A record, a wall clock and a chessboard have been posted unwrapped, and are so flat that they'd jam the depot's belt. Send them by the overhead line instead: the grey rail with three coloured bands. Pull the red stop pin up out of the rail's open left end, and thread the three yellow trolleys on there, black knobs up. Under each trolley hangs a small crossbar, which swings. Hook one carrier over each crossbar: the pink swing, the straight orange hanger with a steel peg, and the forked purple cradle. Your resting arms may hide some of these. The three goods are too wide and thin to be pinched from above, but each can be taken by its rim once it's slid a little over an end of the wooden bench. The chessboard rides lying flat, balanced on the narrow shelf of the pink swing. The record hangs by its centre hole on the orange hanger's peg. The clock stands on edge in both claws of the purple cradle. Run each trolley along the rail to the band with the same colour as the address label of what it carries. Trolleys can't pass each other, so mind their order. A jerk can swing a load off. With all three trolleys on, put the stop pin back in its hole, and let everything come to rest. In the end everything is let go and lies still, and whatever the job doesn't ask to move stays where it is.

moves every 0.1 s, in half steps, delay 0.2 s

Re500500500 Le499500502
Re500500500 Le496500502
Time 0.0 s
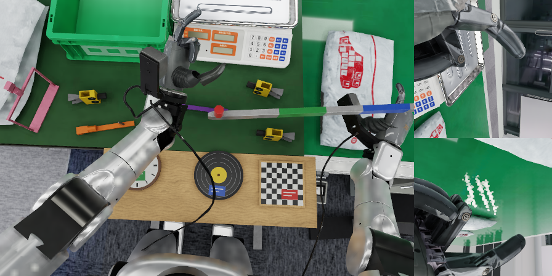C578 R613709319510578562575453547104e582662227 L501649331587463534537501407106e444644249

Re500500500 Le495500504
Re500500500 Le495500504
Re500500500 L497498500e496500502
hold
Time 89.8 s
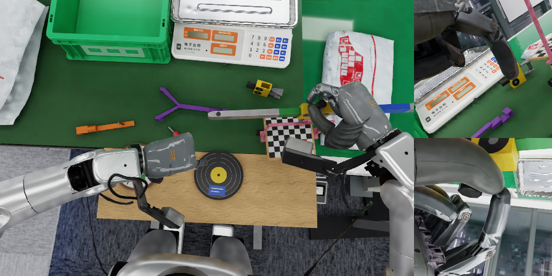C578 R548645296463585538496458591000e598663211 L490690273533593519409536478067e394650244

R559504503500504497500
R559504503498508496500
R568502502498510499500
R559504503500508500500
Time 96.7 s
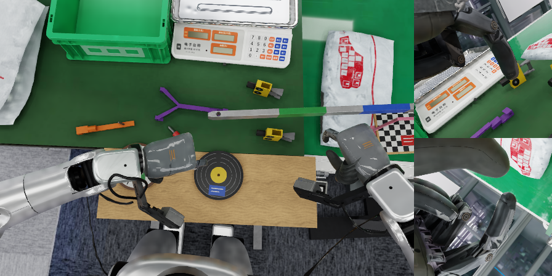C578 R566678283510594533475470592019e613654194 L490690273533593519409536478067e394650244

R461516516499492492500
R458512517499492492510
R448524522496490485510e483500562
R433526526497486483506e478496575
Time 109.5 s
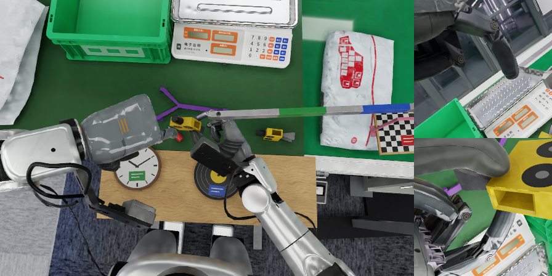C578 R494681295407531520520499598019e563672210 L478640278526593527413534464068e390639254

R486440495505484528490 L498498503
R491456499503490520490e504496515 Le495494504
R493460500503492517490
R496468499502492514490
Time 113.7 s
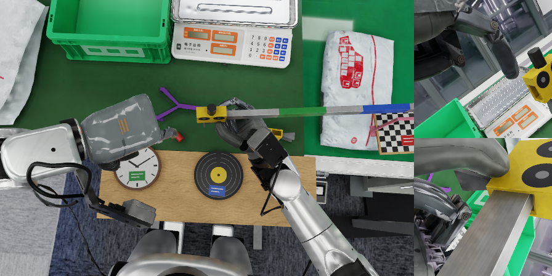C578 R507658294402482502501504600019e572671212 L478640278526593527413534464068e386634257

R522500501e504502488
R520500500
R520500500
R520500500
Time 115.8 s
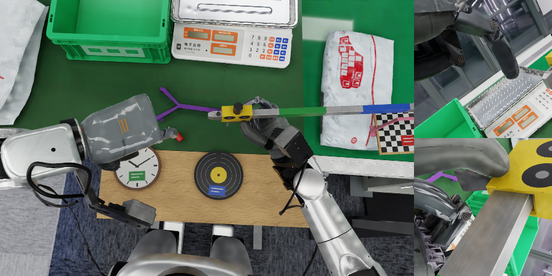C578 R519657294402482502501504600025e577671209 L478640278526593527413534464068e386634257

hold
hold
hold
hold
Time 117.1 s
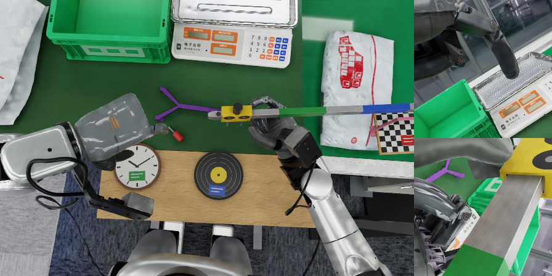C578 R524658294402482502501503600033e580670208 L473647280526593525420535451068e381637250

R549524500 L466554510488478496495
R557528499e513498495 L461558514486474495495
R552526500e509498494 L465552512488478496500
R524514500 L466552510488478496500
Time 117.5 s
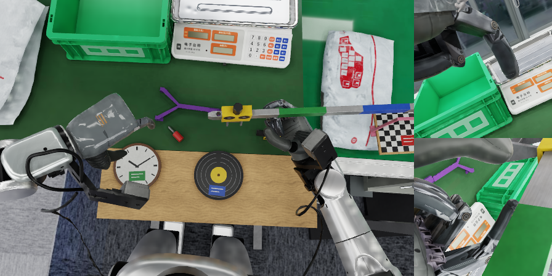C578 R533662294402482501501503600033e584669208 L466657283526594522431534436067e376641241

R506506499 L462556512488476496500
L466552510490480497500
L466552510488478496492
L461558514487474493492
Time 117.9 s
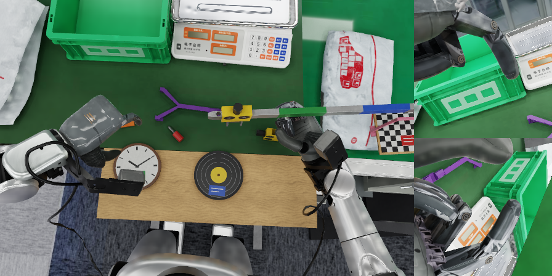C578 R538665294402482502501504600033e585669207 L459667286526595518443530424066e373643234

L467552508488480496500
Re486506495 L467552508488480496496e506520465
Re485506494 L463554513487474493500e510524463
L473554503487480493500
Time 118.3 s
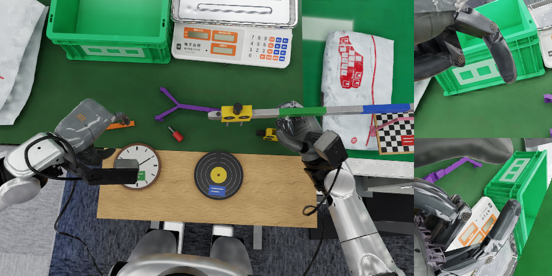C578 R538665294402483502501503600033e585669207 L452677290526595516457526414056e372645228

L472552505488480496500
L466554513487476493500
L471548509489478495500
L473550507489478495491
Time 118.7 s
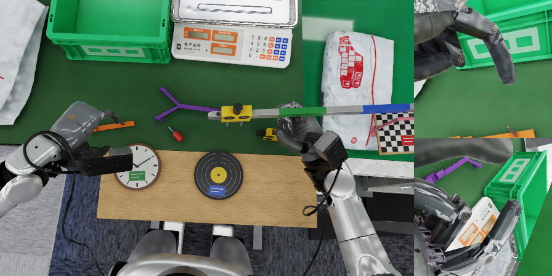C578 R538665294402482502501504600033e583670206 L445687292528595513473520406053e374648223

L469556512487476493491
L471550509487480493500
Re487504498 L473548510487480493500e524520483
Re485504497 L472548512489478495500e526522484
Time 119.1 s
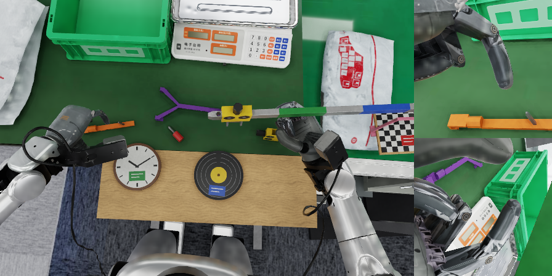C578 R538665294402482502501504600033e583670206 L438698295529595510489513401042e376651220

L479548505489480495500
L492526501493490495500
L490520503495492497500
L488522506495490497500
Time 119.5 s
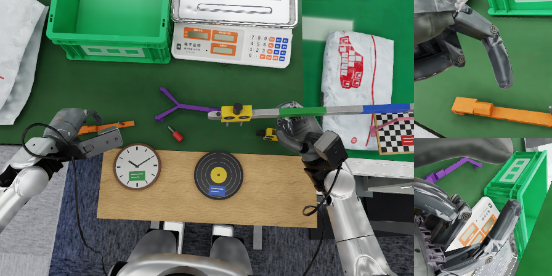C578 R538665294402482502501504600033e581670206 L432706297531595507503507400042e380654218

L489524505495490497500
L492518504496492495500
L495512504498494496500
L496510502497494498500
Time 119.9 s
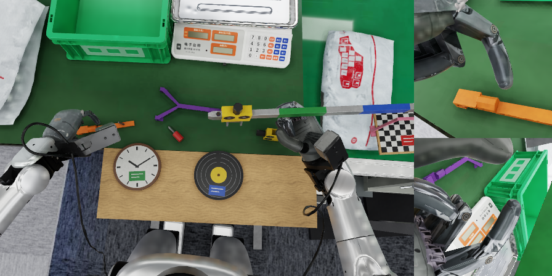C578 R538665294402482502501504600033e581670206 L429711298532595506510503401042e381655218

L498510503
Re487504498 L495510504498496499500
Re487504498 L497508505500496497500
L498508503498496496500
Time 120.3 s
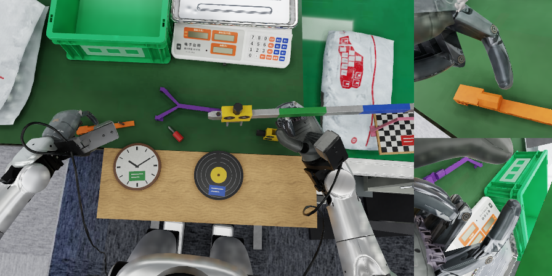C578 R538665294402483502501504600033e581671206 L428713299533594505514501401042e382655218

L502504501e511508495
L503500502e511506495
L507502497
L505502496
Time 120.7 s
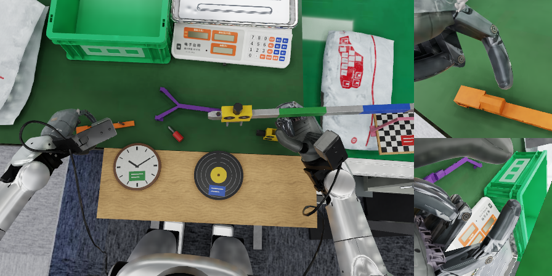C578 R538665294402482502501504600033e580671206 L427714300534594506516500401042e383656218

L502500497
L502500497
hold
hold
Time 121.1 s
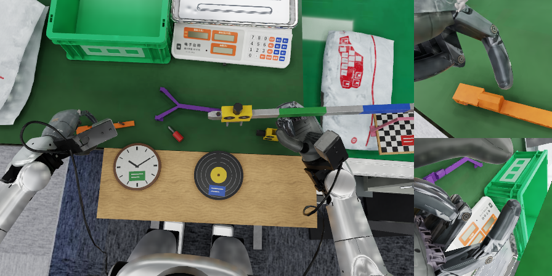C578 R538665294402482502501504600033e580671206 L427715300534594505516500401042e384656218

L487512511500500500492
L474522519500500500492
L468522524
L481510516
L492512511
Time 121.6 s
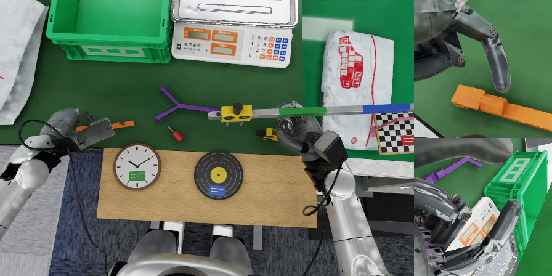C578 R538665294402482502501504600033e580671206 L424718301534594505516499401034e384656219

L496518509
L499520509
L500510507
L502508504
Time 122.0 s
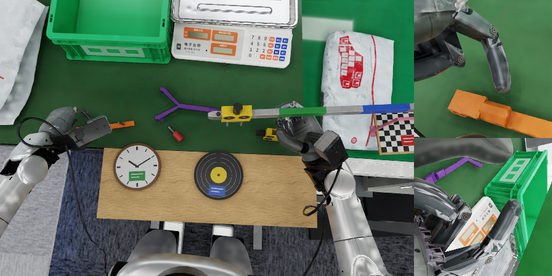C578 R538665294402482502501504600033e580671206 L422721303534594505516499401034e386656221

L503510502
L504512501
L505510503
L505510503
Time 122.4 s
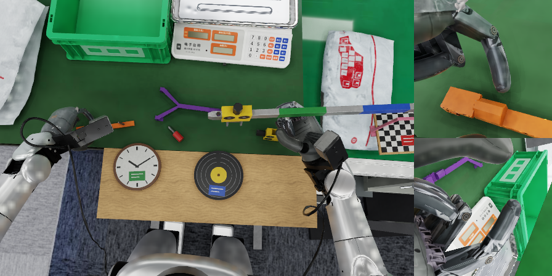C578 R538665294402482502501504600033e580671206 L422723304534594505516499401034e387657223

L503508502
L502504501
hold
hold
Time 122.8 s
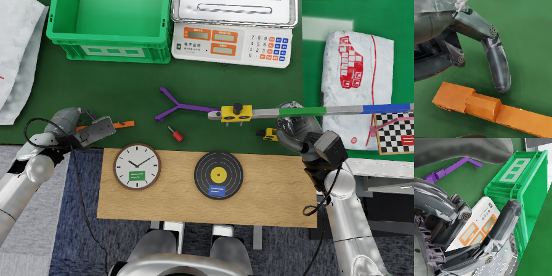C578 R538665294402482502501504600033e580671206 L423725304534594505516499401034e389657223

hold
L499500502502500501468
L500500500502500501468
L500500500500500500489
L500500500500500500489
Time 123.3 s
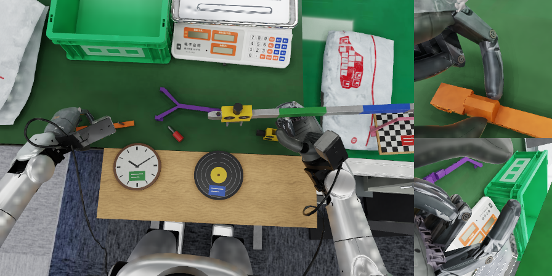C578 R538665294402482502501504600033e580671206 L423725304534594506516500401014e388657223

L500500500500500500489
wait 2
L500478500
L500456500
L494444501
L494446498
L494468498
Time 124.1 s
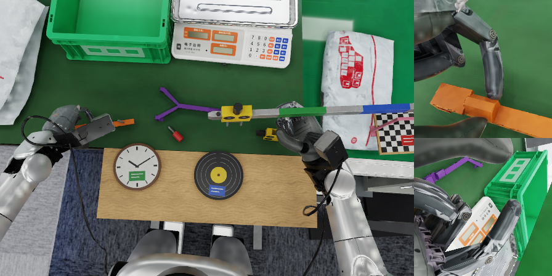C578 R538665294402482502501504600033e580671206 L424719304534594506516500401014e386656222

L493490500
L496500499
hold
hold
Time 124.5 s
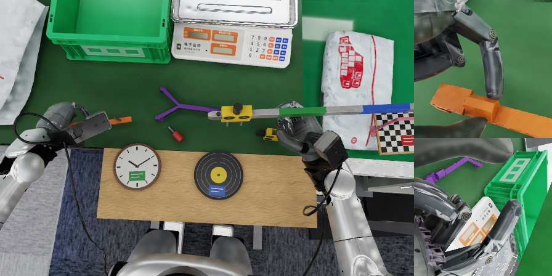C578 R538665294402482502501504600034e580671205 L424714304534594506516500401014e384655221

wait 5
R487508488506500485500 L525492489489500492490
R474518474511500471500 L554484480476500483490
R481512479508500479500 L547486487483500486490
R482514480508500479500 L549482490486500485490
R476518475512500469500 L559482483477498481490
R484512481509500477500 L550484489483500486490
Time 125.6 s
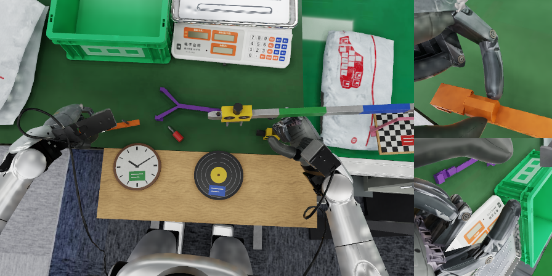C578 R534668290400497502502498600034e581671203 L431712301542591494516486402014e385656221

R486512482510500480500 L550484489483500486490
R481516479514500470500 L559480483477498481490
R486512482508498479500 L550482489485500487490
R487510483508498479500 L550484489485500487490
